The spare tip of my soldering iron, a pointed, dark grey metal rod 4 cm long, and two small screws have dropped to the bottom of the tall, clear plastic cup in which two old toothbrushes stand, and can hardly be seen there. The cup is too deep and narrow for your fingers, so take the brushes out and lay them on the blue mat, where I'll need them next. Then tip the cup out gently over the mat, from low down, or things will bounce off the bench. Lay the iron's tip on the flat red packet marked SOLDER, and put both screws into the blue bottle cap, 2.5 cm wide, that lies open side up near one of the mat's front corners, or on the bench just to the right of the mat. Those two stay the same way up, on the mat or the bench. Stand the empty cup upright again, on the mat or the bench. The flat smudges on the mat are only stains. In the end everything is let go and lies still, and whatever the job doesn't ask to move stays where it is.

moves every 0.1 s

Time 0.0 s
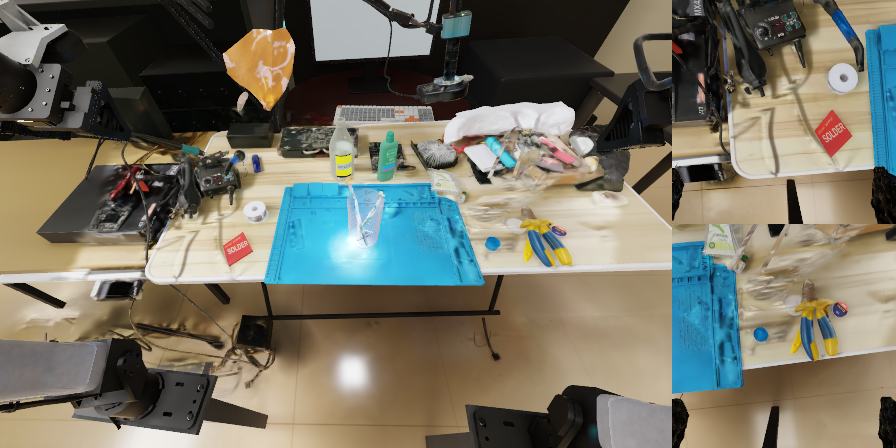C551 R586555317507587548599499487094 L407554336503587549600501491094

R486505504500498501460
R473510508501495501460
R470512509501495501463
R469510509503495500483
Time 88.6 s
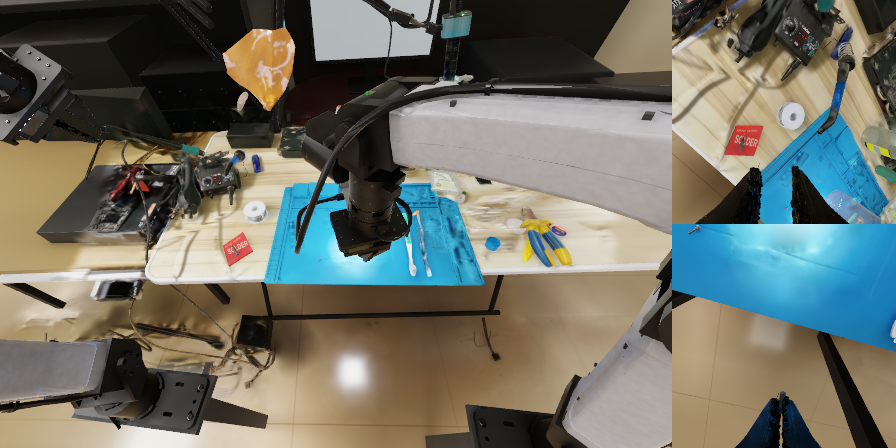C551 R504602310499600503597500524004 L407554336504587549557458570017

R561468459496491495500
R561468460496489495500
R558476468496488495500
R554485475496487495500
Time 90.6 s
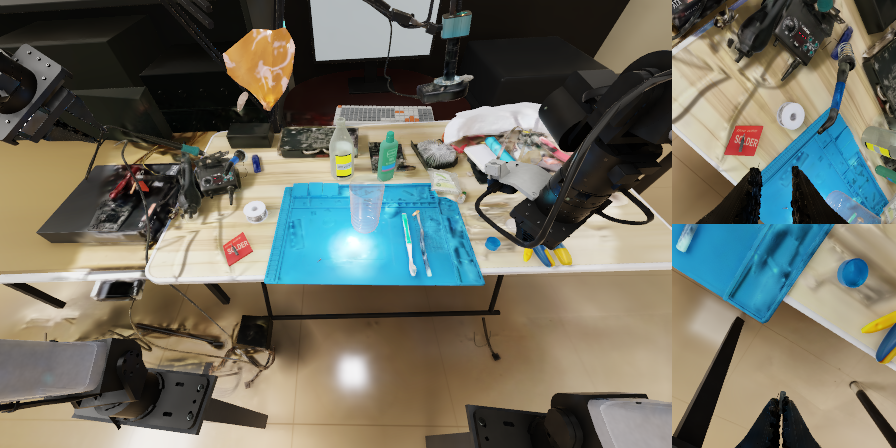C551 R568596312504599511583491555004 L407554336504587549557458570017

R507534532502495502500
R509536533502495502500
R512542536501495502500
R508537528501495502500
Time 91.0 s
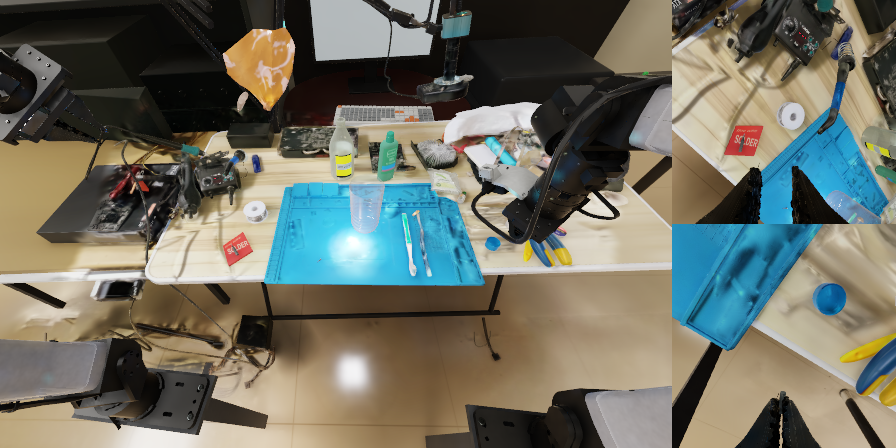C551 R572604320505599511581490557004 L407554336504587549557458570017

R507537528501495502500
R507535528502495502500
R508538529501495503500
R507536527501496503500
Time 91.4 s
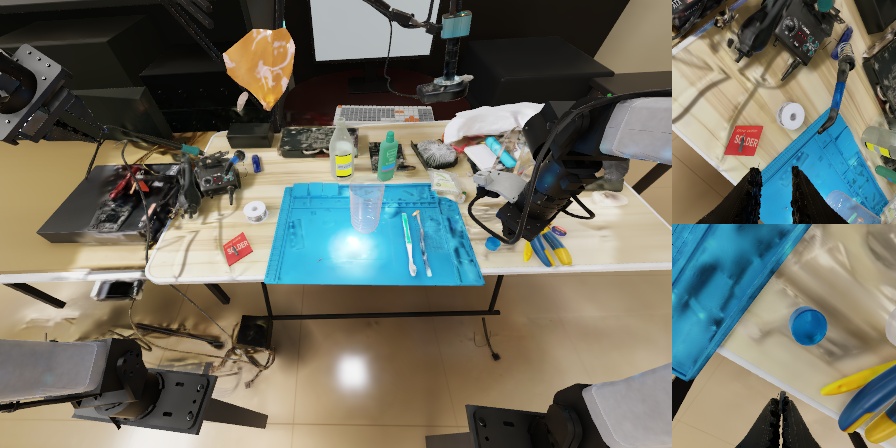C551 R575613327505599511579489560004 L407554336504587549557458570017

R503526521501496503500
R501523517501497503500
R500522513501498504500
R500523512500499504500
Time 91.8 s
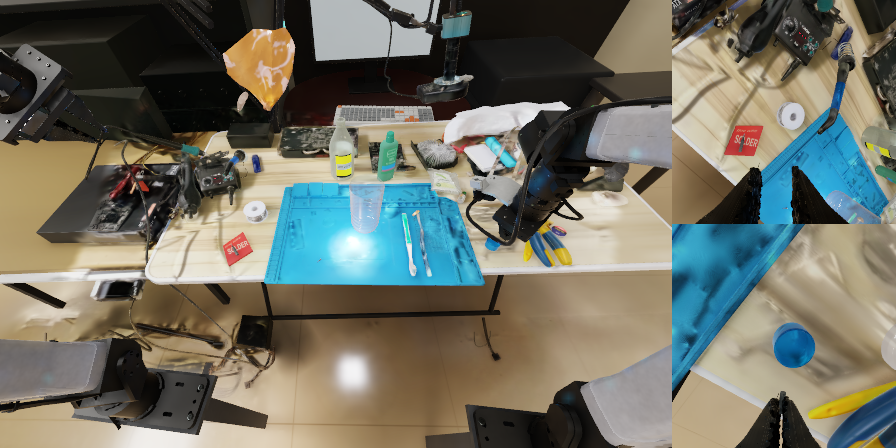C551 R577617329506599511577489562004 L407554336504587549557458570017

R499523510499500504500
R498523508499500504500
R498521507499500504500
R498521507499500504500
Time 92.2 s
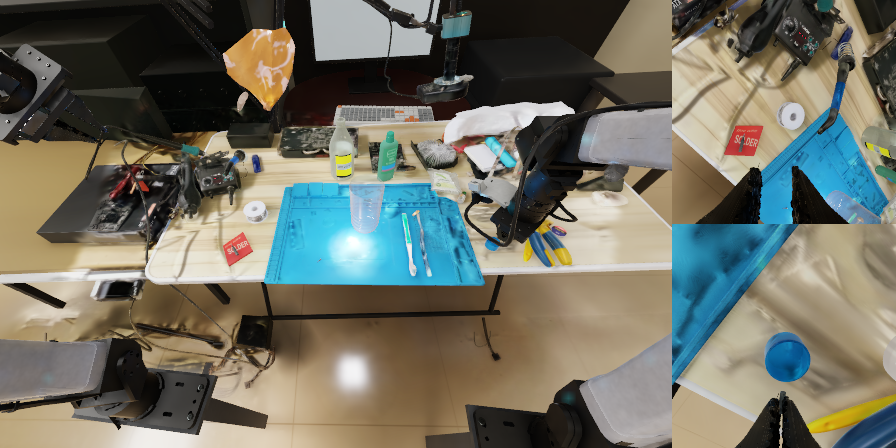C551 R578620331506599510578489562004 L407554336504587549557458570017

R499522506499500504500
R498521505499500504500
R497517505499500504500
R497515503499500504500
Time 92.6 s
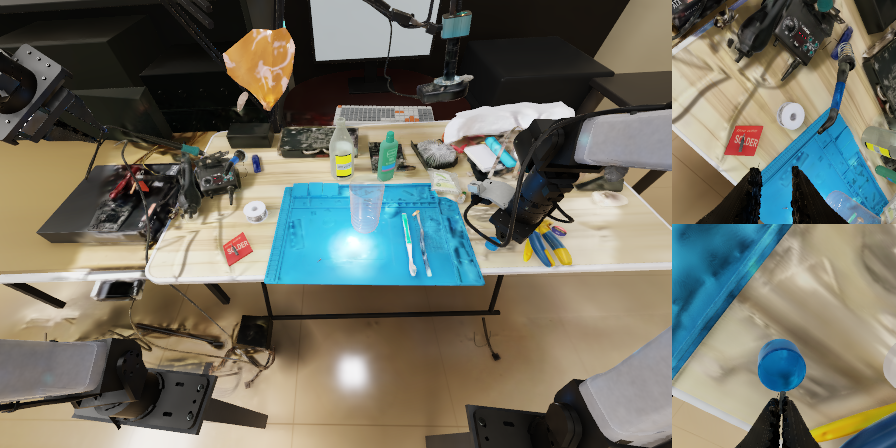C551 R578622332506599510578490562004 L407554336504587549557458570017

R496515502499500504500
R496514503499500504500
R496514503499500504500
R496513502499500504500
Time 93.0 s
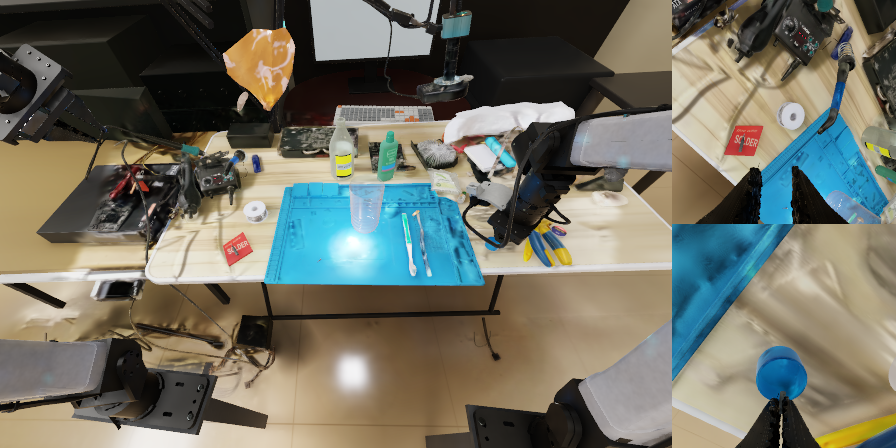C551 R578624332505600509578491562004 L407554336504587549557458570017

R497508501500500504500
R497504500
R498503498
R498502497
